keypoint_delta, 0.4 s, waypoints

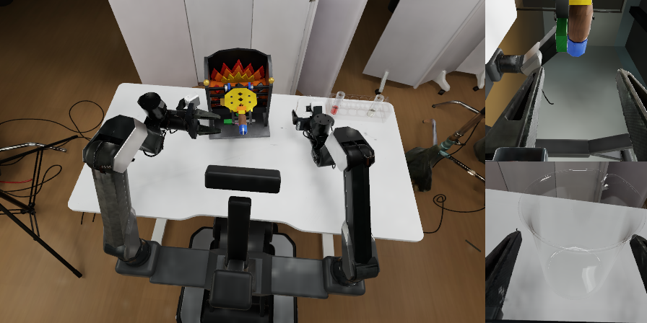R 254 832 703, -8 24 97, 100 1 9, 91. L -73 646 499, 99 -3 -14, -2 -100 4, 60. Camera 902, 1 87 50, 100 -1 0

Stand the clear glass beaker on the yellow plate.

R498504517495500499504500500 L500500500
